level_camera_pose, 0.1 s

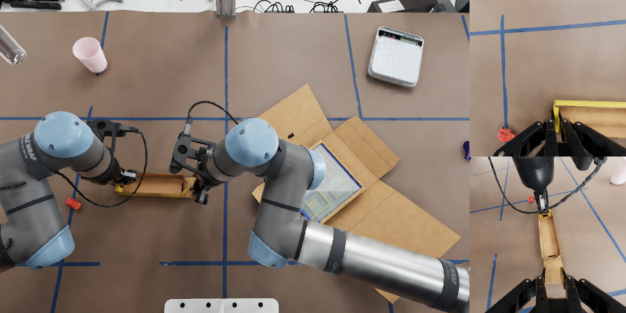R -90 728 199, -41 91 2, 18 6 98, 35. L -294 768 209, -4 100 0, 100 4 -4, 10. Camera 792, 1 94 35, 100 -1 0
R478682300459591502518506598035 L427692302496600500600504496010

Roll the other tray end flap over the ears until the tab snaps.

R484682300463593501553520582034 L427692302496600500600504496000
